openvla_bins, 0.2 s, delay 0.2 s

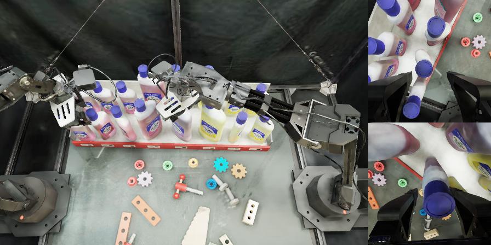R -11 -29 775, -9 32 94, 76 -59 27, 52. L -288 -28 746, 32 30 90, 39 82 -41, 53. Camera 875, -2 -44 -90

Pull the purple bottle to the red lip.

128 124 119 132 126 124 255 128 128 128 128 128 128 255
